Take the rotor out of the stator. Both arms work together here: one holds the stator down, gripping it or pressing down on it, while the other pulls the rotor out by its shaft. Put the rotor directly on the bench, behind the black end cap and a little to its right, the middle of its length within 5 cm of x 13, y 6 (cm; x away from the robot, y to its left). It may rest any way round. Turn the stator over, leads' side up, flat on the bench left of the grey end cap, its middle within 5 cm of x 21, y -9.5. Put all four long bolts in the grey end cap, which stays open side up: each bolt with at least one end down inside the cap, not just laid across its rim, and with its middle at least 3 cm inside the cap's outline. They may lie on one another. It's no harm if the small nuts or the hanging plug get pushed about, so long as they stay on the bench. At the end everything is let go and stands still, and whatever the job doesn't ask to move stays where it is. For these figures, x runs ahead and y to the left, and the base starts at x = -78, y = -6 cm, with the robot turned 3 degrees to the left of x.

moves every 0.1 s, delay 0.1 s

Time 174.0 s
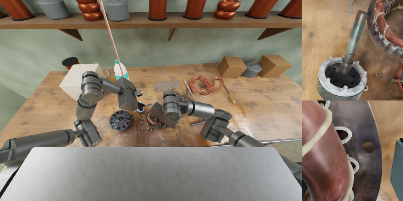C554 R511648313500600501580500440051e569595300 L479614335550582526525515404062e414607295 E500554

R500500500500500500460
R500500500500500500464
R500500500500500500469
R500500500500500500468
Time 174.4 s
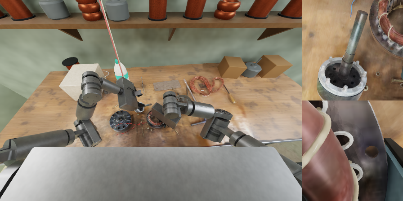C554 R512649313501600500579500439032e570595300 L479614335550582526525515404062e414607295 E500554

R500500500500500500469
R500494500
R500488500
R501480500
R499473500
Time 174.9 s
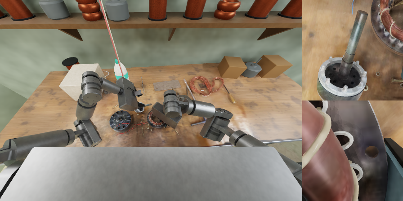C554 R513646312502600499579498439032e570594301 L479614335550582526525515404062e414607295 E500554

R502463499
R506455497
R512455494
R517458491
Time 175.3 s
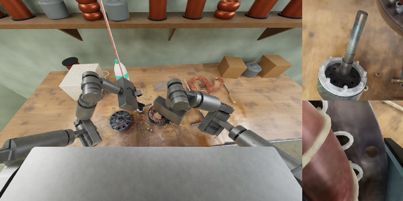C554 R516629311502600499579498439032e568588304 L479614335550582526525515404062e414607295 E500554

R510477495
R501494500
hold
hold
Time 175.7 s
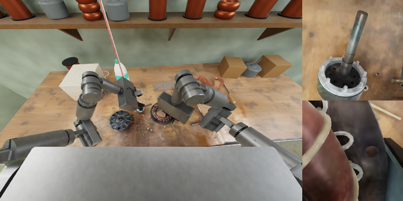C554 R519621309502600500579499439032e569585306 L479614335550582526525515404062e414607295 E500554

hold
hold
hold
hold
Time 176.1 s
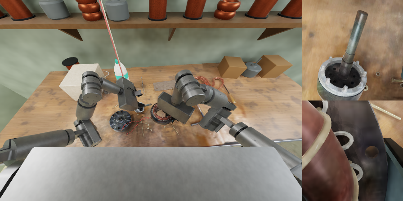C554 R519621309501600500579499439032e569585306 L479614335550582526525515404062e414607295 E500554

hold
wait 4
R498502498498502502490e502502500
R493506490492506506490e508507499
R487508480484512511490e515513497
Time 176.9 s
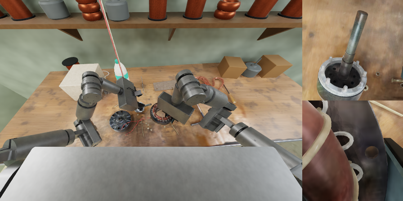C554 R518622308498600497578499437032e570586306 L479614335550582526525515404062e414607295 E500554

R482507473477519515490e522519495
R478501469470525517490e528524492
R475490470464529519490e532527488
R474477478460532520490e535529484
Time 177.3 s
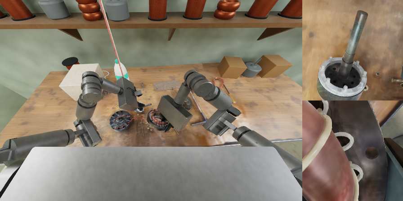C554 R509623296469588465554486417032e580594303 L479614335550582526525515404062e414607295 E500554

R477464490457534519490e537529481
R485454506454535517490e538527477
R495450523453534517490e538525474
R506451538454531517490e536522473
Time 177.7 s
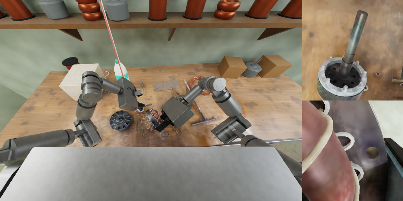C555 R499606294424540449517437424032e596606294 L479614335550582526525515404062e414607295 E500554

R517456547457527516490e533517473
R524463549462524514490e529514475
R527473545469519511490e523510478
R524483535478513509490e516506484
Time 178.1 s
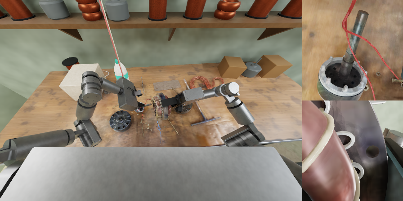C555 R505587313403495475513405470032e609613284 L479614335550582527525515404062e414607295 E500554

R515490520487507506490e510503490
R506496506495502502490e504501496
hold
hold
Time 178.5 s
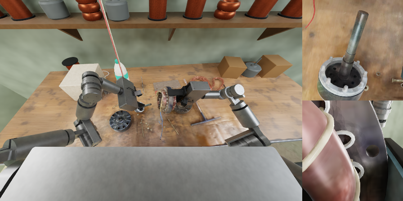C555 R511583321402485487517403485032e613614280 L479614335550582527525515404062e414607295 E500554

hold
hold
hold
hold
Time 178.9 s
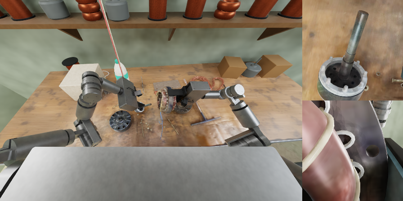C555 R511583321402485487517403485032e613614280 L479614335550582527525515404062e414607295 E500554

hold
hold
L502501498498499498500e499501499
L507503493492496492500e496506494
L513505488486492485500e493513488
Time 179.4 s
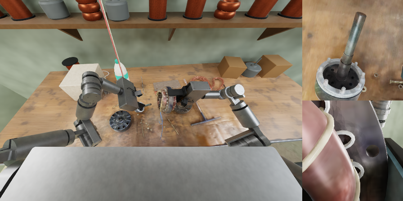C555 R511583321402485487517403485032e613614280 L480614334553581525527512404062e413608294 E500554

L517505483479488480500e490519482
L518502479473485475500e488522476
L516497480470483473500e486525471
L511493483466482473500e486524468
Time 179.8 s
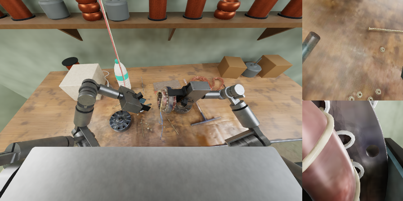C555 R511583321402485487517403485032e613614280 L487615327575565512542467415062e409616285 E500554

L506487487465482472500e485522466
L500484492466483473500e485520466
L494484497468485476500e487516469
L492486499472488480500e490512473
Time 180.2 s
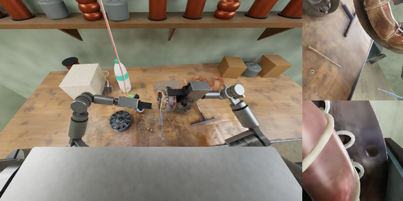C555 R511583321402485487517403485032e613614280 L490608322594533508533416458062e403625272 E500554

L492489502480491486500e493508480
L494494502489495492500e496504488
L497498500496498497500e498502495
hold
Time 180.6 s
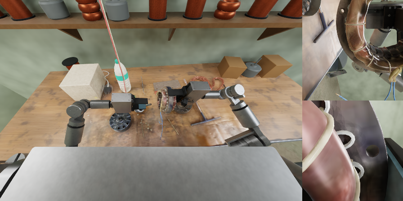C555 R511583321402485487517403485032e613614280 L487604322598517513519403484062e401628264 E500554

hold
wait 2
L515503504499500500500e509499502
L548510510498499499500e529497506
L571514509500500500500e541494507
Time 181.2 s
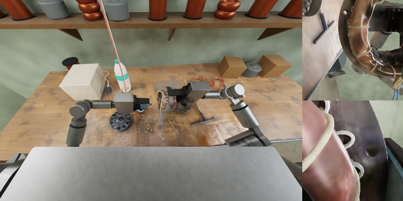C555 R511583321402485487517403485032e613614280 L492606324598517514519403486062e403628264 E500554

L559509502e534493507
L526502499e515496503
L505499499
hold
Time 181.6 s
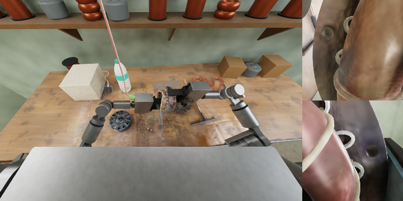C555 R511583321402485487517403485032e613614280 L511609325598517513519403486062e414626266 E500554

hold
hold
L500499500501500500460
L500499500501500500460
L500500500500500500460
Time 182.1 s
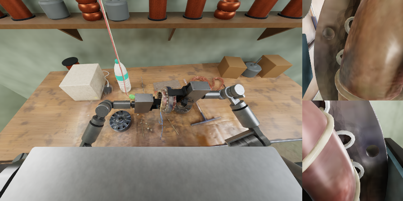C555 R511583321402485487517403485032e613614280 L511609326598517514519403485042e414626266 E500554

L500500500500500500465
L500500500500500500465
L500500500500500500465
hold
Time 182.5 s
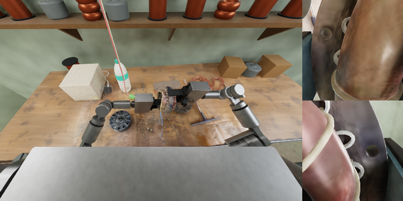C555 R511583321402485487517403485032e613614280 L511609326598517514519403485036e414626266 E500554

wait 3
R500500500500500500537 L500498500
R500500500500500500536 L500497500
R500500500500500500528 L500497500e484498511
R500501501500500500508 L500496499e479498514
L499498499
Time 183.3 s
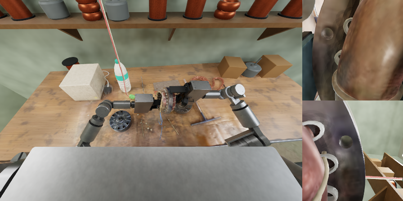C555 R511582321402483487519403485068e613614280 L511610326597519514521403485036e411626268 E500554

L500496500
L501495500e489497510
L501495500e486496511
L500497500
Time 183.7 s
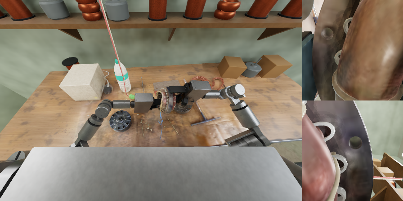C555 R511582321402483487519403485068e613614280 L511609326597519514521403485036e406625271 E500554

L500495500
L500496500
L500497500e492497506
L500497500e492497506
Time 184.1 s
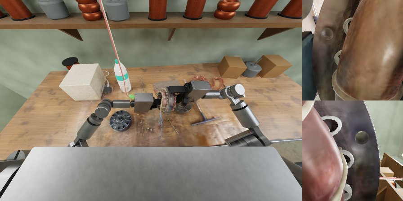C555 R511582321402483487519403485068e613614280 L511608325597519513521403485036e405624272 E500554

hold
L500498500
L501498500
hold
hold
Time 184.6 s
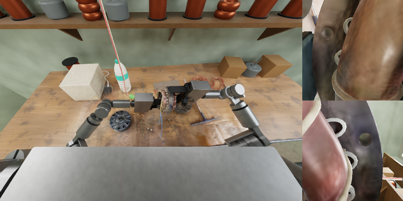C555 R511582321402483487519403485068e613614280 L511608325597519513521403485036e403624274 E500554

hold
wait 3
R516506503500500499500e509499497
R552514510e526496490
R579514511e536493486
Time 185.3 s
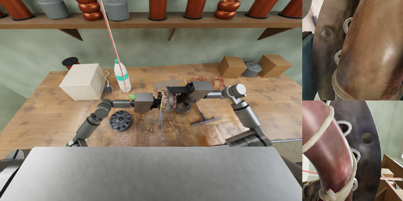C555 R517583322402483486519403485068e615614279 L511608325597519513521403485036e403624274 E500554

R567508508e530494487
R529502504e513497494
R504500501
hold
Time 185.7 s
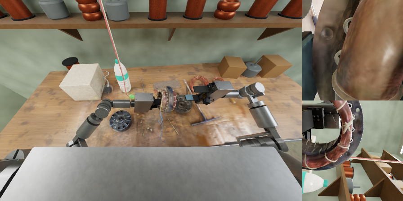C555 R538586325402484487518403485068e625612276 L511608325597519513521403485036e403624274 E500554

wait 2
B501495500
B500490500
B500485500
B500482500
B499481500
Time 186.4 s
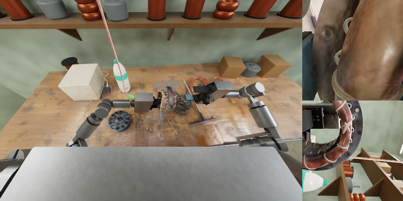C555 R547592319402484488518403484068e634618269 L520614320597519512520403485036e412630270 E500554

B499481500
B499481500
B498481500
B498481500
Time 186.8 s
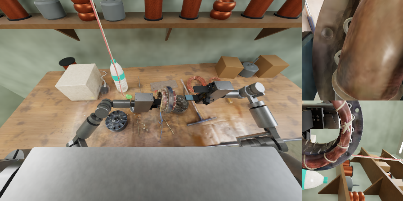C555 R547591323402484488518403484068e634616273 L520612324597519513520403485036e412628273 E500554

B498481500
B498481500
B498481500
B498481500
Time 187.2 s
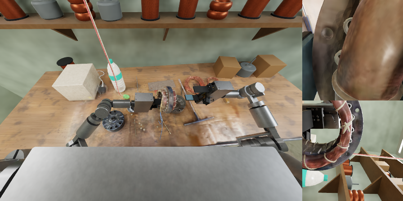C555 R544591324402484488518403484068e631617274 L517613325597519513520403485036e409629274 E500554

B498481500
B498481500
B498481500
B498481500
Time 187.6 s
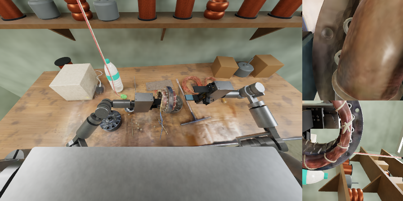C555 R543591320402484489518403484068e630617269 L516613321598519512520403485036e408629271 E500554

B499480500
B499480500
B499480500
B498481500
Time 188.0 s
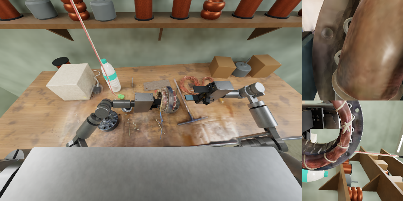C555 R544591323402484488518403484068e631617273 L517613323597519513520403485036e409629272 E500554

B498481500
B498481500
B498481500
B498481500
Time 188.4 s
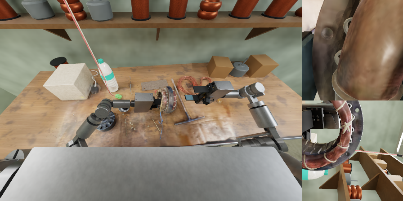C555 R544590324402484488518403484068e631616274 L517612324597519512520403485036e409628273 E500554

B498481500
B498481500
B498481500
B498481500
